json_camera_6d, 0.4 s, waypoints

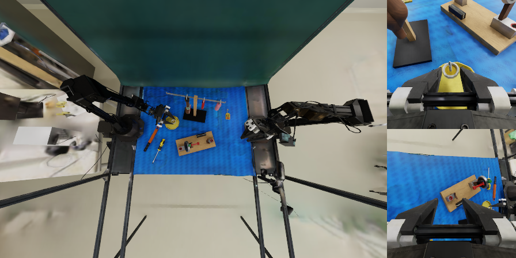R 260 48 535, -54 61 58, -83 -30 -47, 44. L -148 -56 778, 81 40 44, -36 92 -16, 29. Camera 802, 0 -20 -98
{"right": {"position": [0.260, 0.048, 0.535], "rotation": [0.110, 0.737, -0.667, -0.833, -0.298, -0.467], "gripper": 0.044}, "left": {"position": [-0.148, -0.056, 0.778], "rotation": [0.466, 0.027, -0.884, -0.363, 0.917, -0.163], "gripper": 0.029}}

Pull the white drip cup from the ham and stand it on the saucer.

{"right": {"position": [0.260, 0.048, 0.534], "rotation": [0.110, 0.737, -0.667, -0.832, -0.299, -0.467], "gripper": 0.045}, "left": {"position": [-0.151, -0.053, 0.781], "rotation": [0.475, 0.024, -0.880, -0.366, 0.915, -0.172], "gripper": 0.017}}
